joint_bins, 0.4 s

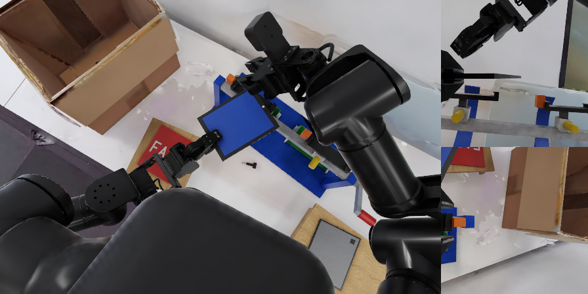R joints -53 -17 56 -105 -31 73 34, 448 108 357, 11 63 -77, 99 -17 0, 33. L joints 42 39 -26 -125 -70 13 26, 297 107 293, 90 -43 8, 1 -16 -99, 5. Camera 159 20 966, 17 9 -98, 47 -88 0

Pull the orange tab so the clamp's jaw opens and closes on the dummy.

128 128 128 128 128 128 128 80 108 83 107 137 84 164 89 0
